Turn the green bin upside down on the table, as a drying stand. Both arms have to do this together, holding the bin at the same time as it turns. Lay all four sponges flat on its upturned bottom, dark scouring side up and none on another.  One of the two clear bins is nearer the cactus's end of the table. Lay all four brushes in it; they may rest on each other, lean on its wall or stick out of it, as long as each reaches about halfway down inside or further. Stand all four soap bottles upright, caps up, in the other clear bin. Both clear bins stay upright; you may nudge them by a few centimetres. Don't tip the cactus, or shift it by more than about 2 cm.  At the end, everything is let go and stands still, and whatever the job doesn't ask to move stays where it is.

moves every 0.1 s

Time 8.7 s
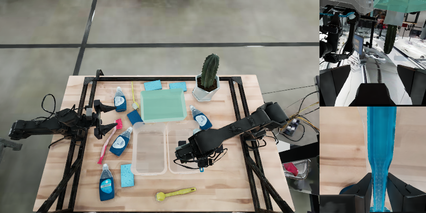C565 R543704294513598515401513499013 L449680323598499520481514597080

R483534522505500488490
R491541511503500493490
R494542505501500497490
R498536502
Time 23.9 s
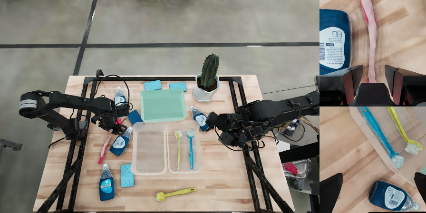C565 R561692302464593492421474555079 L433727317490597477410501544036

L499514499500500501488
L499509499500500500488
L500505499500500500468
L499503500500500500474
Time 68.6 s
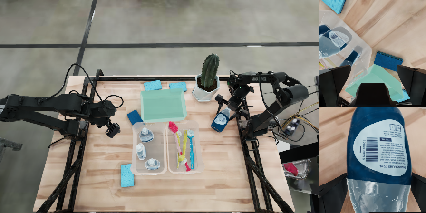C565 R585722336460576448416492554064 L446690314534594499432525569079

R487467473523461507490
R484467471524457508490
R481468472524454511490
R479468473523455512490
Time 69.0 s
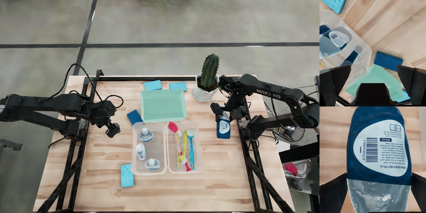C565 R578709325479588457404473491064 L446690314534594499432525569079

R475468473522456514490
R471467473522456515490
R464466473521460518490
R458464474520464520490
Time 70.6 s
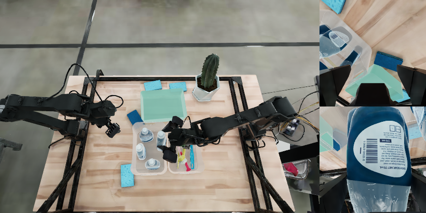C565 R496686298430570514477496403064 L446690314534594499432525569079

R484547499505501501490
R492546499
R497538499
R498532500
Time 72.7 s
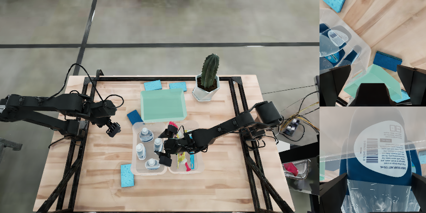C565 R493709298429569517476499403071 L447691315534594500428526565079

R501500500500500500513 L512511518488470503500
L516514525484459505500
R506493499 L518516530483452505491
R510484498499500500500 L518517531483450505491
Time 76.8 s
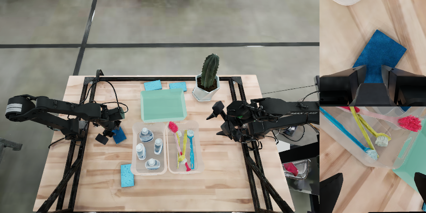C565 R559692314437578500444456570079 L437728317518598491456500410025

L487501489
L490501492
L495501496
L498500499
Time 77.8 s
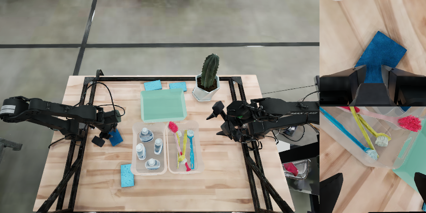C565 R559692314437578500444456570079 L435726315518598491458499409025

L516462513499491495500
L527451522499485491500
L539452534500482487505
L545457540500482487505
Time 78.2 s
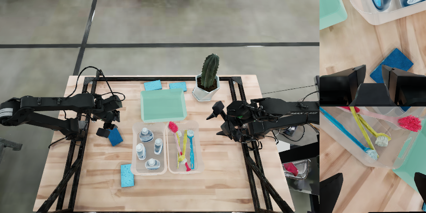C565 R559692314437578500444456570079 L446708325531595495477503403027

L549466545501483487514
L552471547501484488511
L550484546500486491511
L549493544498488494505
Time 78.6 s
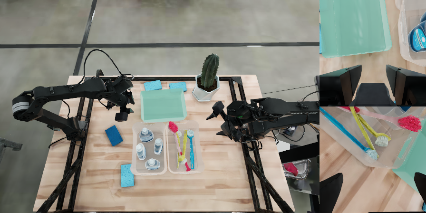C565 R559692314437578500444456570079 L467700343545589504498505400042

L540511535495490500500
L532523527494492504500
L519526514496495503500
L509521506
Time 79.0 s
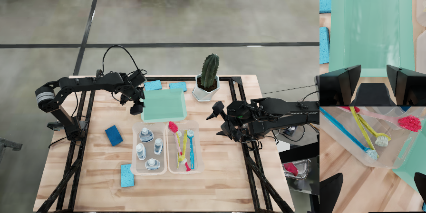C565 R559692314437578500444456570079 L477708352542591503508500400043

L503512502
L501504501
L500500500
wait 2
L501506500
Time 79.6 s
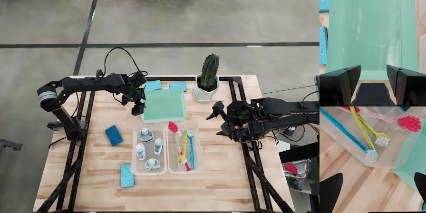C565 R559692314437578500444456570079 L478710352542591503508499400043

L501510500
L502519500
L503523500
L503521500
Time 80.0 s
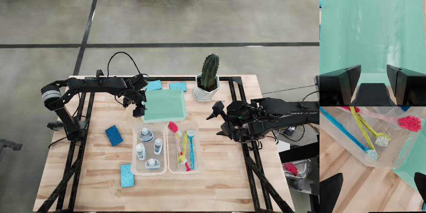C565 R559692314437578500444456570079 L479717353542591503508499400043

L502516500499501501500
L493508500
L484503500
L474501501501502500500
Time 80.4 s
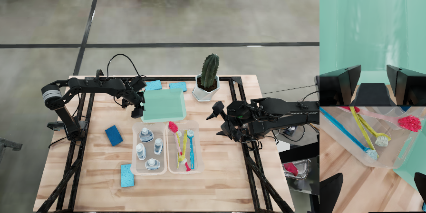C565 R559692314437578500444456570079 L475720353541591502507498400043

L469501501
L466502500500502500500
L466502501500502501500
L471501501
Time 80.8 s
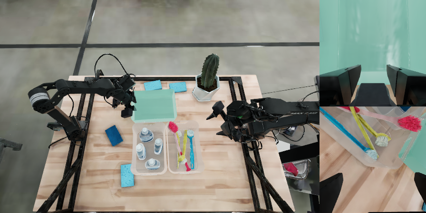C565 R559692314437578500444456570079 L462720353542591501505499400043

L475501500500502500500
L483501499
L489501499
L497491499
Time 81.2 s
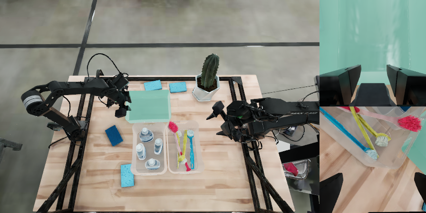C565 R559692314437578500444456570079 L456719353542591500503499400043

L501483499500501500500
L505474492504502494500
L507472484507502488500
L508478471508500483491
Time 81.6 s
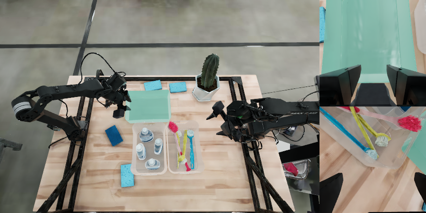C565 R559692314437578500444456570079 L458710348551586504501505400042

L508486463507498482491
L506495460504498484492
L505500462502498486500
L503503472500499491500
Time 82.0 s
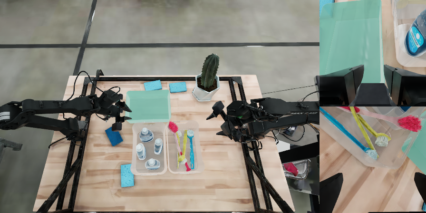C565 R559692314437578500444456570079 L461708334568573510505510401033

L502502481500500495500
L500501492
L500501497
hold
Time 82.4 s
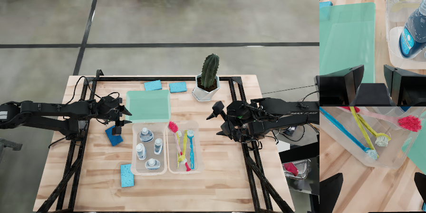C565 R559692314437578500444456570079 L461708330570570511505510401033

hold
hold
L502508501
L504516502
L505521503
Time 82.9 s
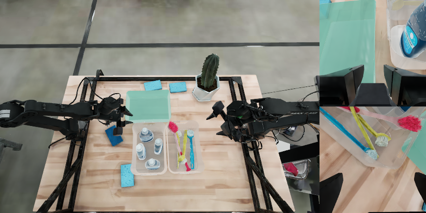C565 R559692314437578500444456570079 L462712331570570511506510401033

L505522503
L503517502500499500489
L502511501500499499489
L501505500500500500471
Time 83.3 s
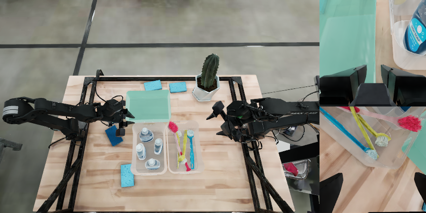C565 R559692314437578500444456570079 L463718331571570511506510401017

L501502500500500500477
L500501501500500500489
L500501500
hold
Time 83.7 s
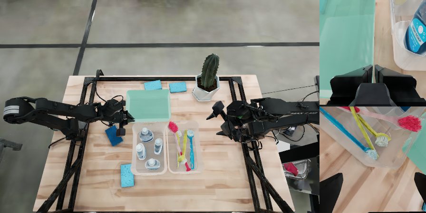C565 R559692314437578500444456570079 L464718332571570511506509401002

hold
hold
R493495503499502499500 L500492500
R486489507498506499500 L500483501499500499499
R472480512496510499500 L503465504498500496499
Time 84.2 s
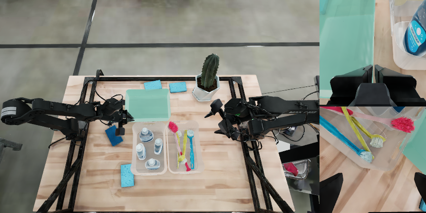C565 R555689316438579501447458574079 L463714332570570511507509401002

R460475517495514499500 L506451508497499492499
R451470521494515501486 L509450507500501492499
R447470522493515502486 L510455507503502493499
R444473524492515503465 L508468505503502496499
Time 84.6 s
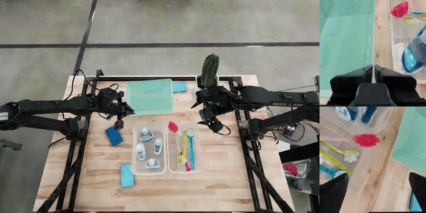C565 R535678324439579508464464586061 L467697335576564510506508401002

R444476524492515503473 L506478504502501497499
R447486523489516503477 L503489502
R450495521487518502491 L501495501
R461509517486519499495 L501497500
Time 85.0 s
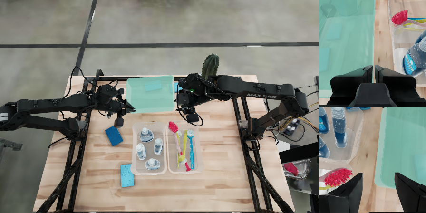C565 R514674333439578511487477597033 L468694335577563510506509401002

R470518513485519498500 L501498500
R483519508490512499500
R491516505496505499500 L501498500
R496509502
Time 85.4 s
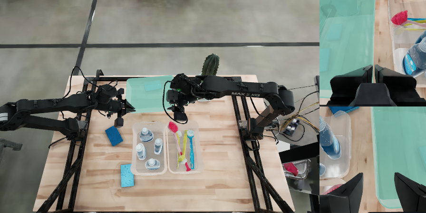C565 R508681336442581511502488599033 L468693336578562510506509401002

R499504500
hold
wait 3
R499505502
R498512504
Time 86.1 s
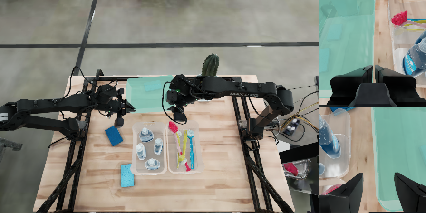C565 R508683336442581511502488599033 L468693335578562510506509401002

R496516503
R495518503
R497513501500501501489
R498509501500500501489
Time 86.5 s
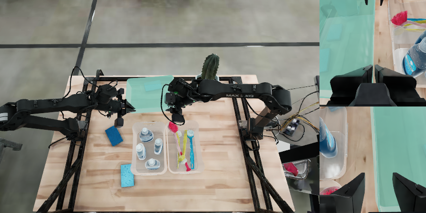C565 R506689337442581511502488599026 L468693335578562510506509401002

R499505501500500500472
R499502500500500500477
R499500500500500500489
hold
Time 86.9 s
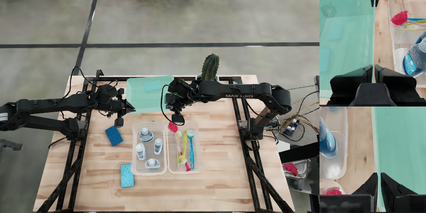C565 R506689337442581511502488599002 L468693336578562510506509401002

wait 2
R499499503503500500499 L499498502503499500499
R499498505506500500499 L498497504506499500499
R498495509512499501499 L498494507512498500499
R497493511517498501499 L498493510517497500499
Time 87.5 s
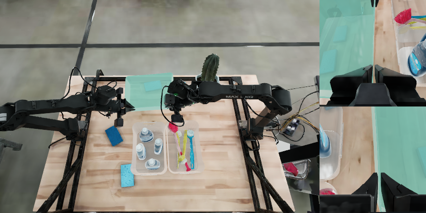C565 R506688339441579518500477597002 L467692338577561519508520402002

R497489516523497501499 L496488514523496501499
R496485519527497501499 L495485517527495502499
R496482520529497501499 L494481519529495501499
R495479520531497501499 L494479519530495502499
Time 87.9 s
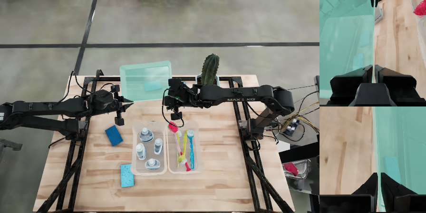C565 R504683347438566542495443582002 L465686345574551544512555417002

R495476520531497502499 L493476518531496502499
R494474519531497503499 L493474518531495502499
R494472518531497503499 L492473517531495502499
R494471517531497502499 L492471515531496502499
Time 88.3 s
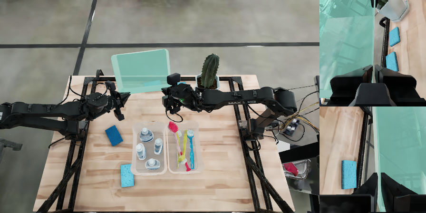C565 R501672355434541563494414550002 L462676352570528566513585449002

R493468515531497502499 L492469514531496503499
R493467513531497503499 L492467513530495503499
R493466511531497503499 L492465510530495503499
R493466509531497503499 L492465508531496503499
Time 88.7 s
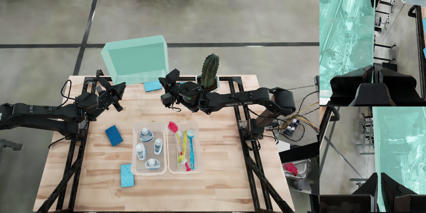C565 R498659362429509570496400509002 L459662357565500576511599490002

R493464506531497503499 L492464506531496504499
R493464505531497503499 L492464505531496504499
R493464502531496503499 L493463502531497504499
R494464501531497503499 L493463501531497504499
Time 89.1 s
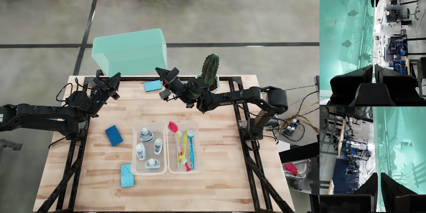C565 R495643364426477563501406467002 L456647359562471573506594532002

R494463497531497503499 L493462498531496504499
R493464496531497503499 L494462495531496505499
R494464493531497504499 L495463493531497505499
R494465491531498504499 L495463491531497505499
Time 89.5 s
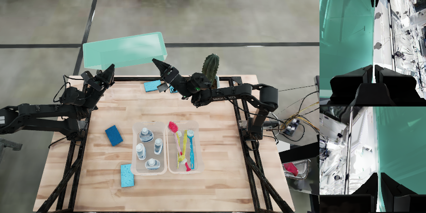C565 R492628363425450544508428431002 L453631358562446558499572569002

R495466488532498504499 L496464489531497505499
R496467487532498504499 L496464487531497505499
R496469485531498504499 L497466485531497506499
R496470483531498504499 L498468483531498506499
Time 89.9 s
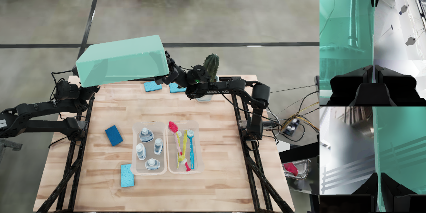C565 R490613358428432515515465408002 L452616353564431533492536593002

R496474483530498504499 L498472483529498506499
R497477483528498504499 L499475483527498506499
R497482485523498503499 L500480486523498504499
R497487488518499503499 L500485488518499504499
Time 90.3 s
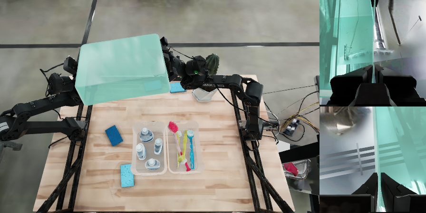C565 R489604352433427486519501402002 L451606346568427508488500599002

R498493491512499502499 L501491492512499503499
R498496494508499501499 L502495495508499502499
R498499497504500500499 L501499498504500501499
R498501499
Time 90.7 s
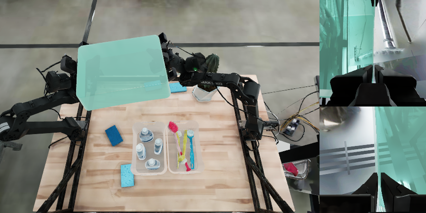C565 R489602350434428478520511403002 L451604344570428501487490599002

R498502500 L501501501
R499502500 L502501501
R499502499 L502501501
R499501500
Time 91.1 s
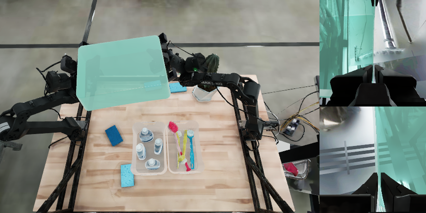C565 R489602350434428478520511403002 L451604344570428501488490599002

hold
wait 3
R499501500500500499529
R500501500500500499529
R501501500500500500521
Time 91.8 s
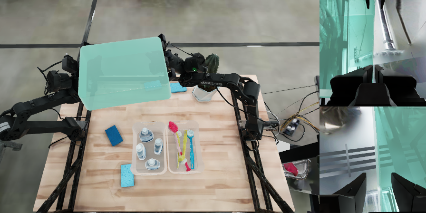C565 R488603350433429479520510403027 L452604344571429501488490599002

hold
R504508502499500499500
R506517504498501498500
R504532516489500490500
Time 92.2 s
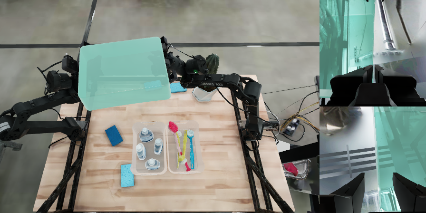C565 R490608351431430481520507402029 L451604344570429501488490599002

R503540526480499482500
R502548533471499477500
R503548534467499476500
R509549528463499477500
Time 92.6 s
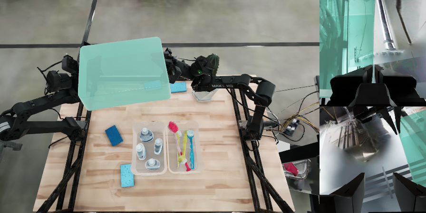C565 R491627364412452505516462409029 L451604344570429501488490599002

R516550522460500478500
R526549508459500482510 L504510505502497504499
R534545497459500486510 L508519509504495508499
R543540485461500492519 L514537518506492515499
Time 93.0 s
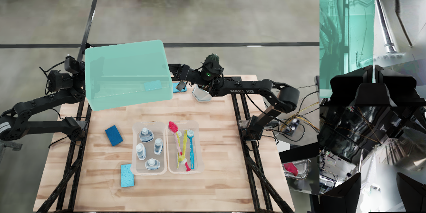C565 R503646366405483525501417444040 L453609347575434502485486598002

R548535476463501495514 L519550524507491520499
R549531470466500498522 L521560529506492522499
R550528467468500499515 L521563530505494521499
R549527464469499500520 L519564529502496519499
